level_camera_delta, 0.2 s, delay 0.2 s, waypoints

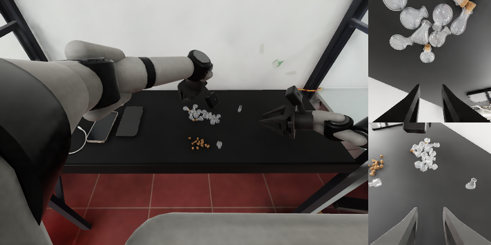R 265 427 429, -80 41 44, 48 0 88, 30. L 2 438 558, -34 91 25, -59 0 -81, 25. Base. Camera 499, 0 72 70, 100 0 0

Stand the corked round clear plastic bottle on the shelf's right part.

R500500500500500500501 L501501504502501502501 B500500500
